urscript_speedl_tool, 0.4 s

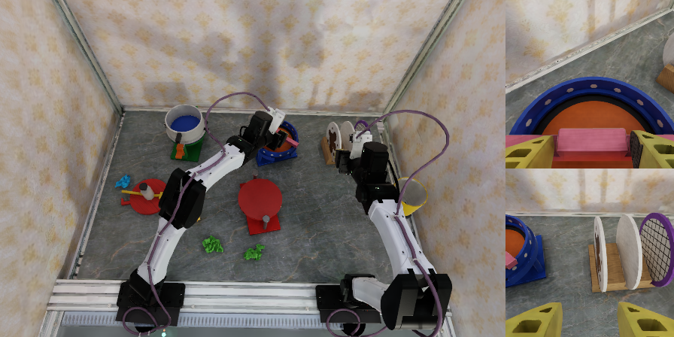R 312 765 503, -2 52 85, 100 0 2, 32. L 104 853 651, 49 53 69, 81 0 -59, 50. Camera 995, 2 87 50, 100 -2 0

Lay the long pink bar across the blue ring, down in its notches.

speedl(in_tool([0.000, 0.000, 0.000, 0.00, 0.00, 0.00]), a=5) # right
rq_move(166) # right
speedl(in_tool([-0.001, 0.000, 0.000, 0.00, 0.00, 0.00]), a=5) # left
rq_move(166) # left
